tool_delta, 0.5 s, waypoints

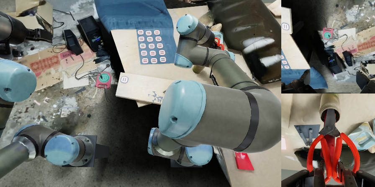R 399 667 525, 72 66 21, -29 0 96, 28. L -373 474 395, -1 88 47, -100 -1 -1, 88. Camera 898, 1 93 36, 100 -1 0

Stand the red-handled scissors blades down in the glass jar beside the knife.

R500500500500500500515
